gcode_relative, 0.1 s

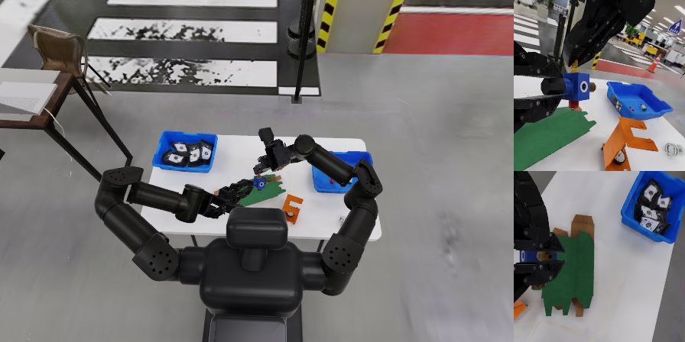R 470 1 253, 22 32 -92, 41 -89 -22, 12. L 414 40 223, 67 -61 -42, -57 -7 -82, 25. Camera -150 -28 1323, 50 3 -86, 5 -100 -1

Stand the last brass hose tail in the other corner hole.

T1 G91 G1 X1.9 Y0.7 Z1.6 A0.0 B0.0 C0.0 S0.0
T2 G91 G1 X-0.1 Y-0.4 Z0.2 A0.0 B0.0 C0.0 S0.0
